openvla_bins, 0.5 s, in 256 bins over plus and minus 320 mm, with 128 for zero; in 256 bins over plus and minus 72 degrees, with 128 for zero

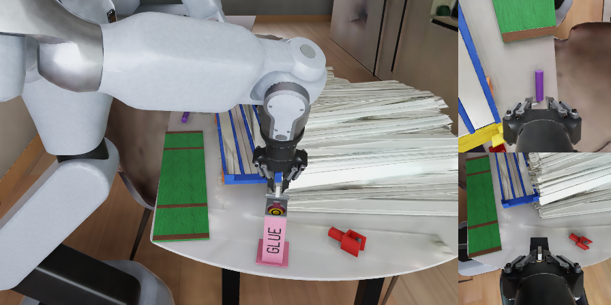R 93 71 775, 6 59 80, 99 8 -14, 15. L -140 -169 1465, -37 68 63, -92 -37 -14, 31. Camera 604, 1 -88 -48

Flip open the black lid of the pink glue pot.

126 132 114 170 132 123 45 128 128 128 128 128 128 87
